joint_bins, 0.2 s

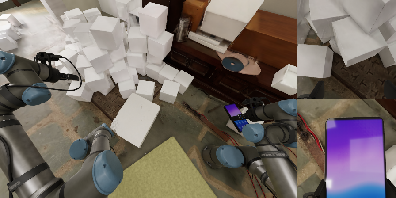R joints -88 -44 -138 -78 92 -12, 237 -568 201, 20 3 -98, 24 -97 2, 82. L joints -46 -53 -110 -86 72 40, 371 500 418, 49 0 -87, -1 -100 0, 87. Camera -21 2 923, 47 4 -88, 4 -100 -3

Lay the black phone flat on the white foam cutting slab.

152 110 139 132 131 108 121 128 128 128 128 128 128 254
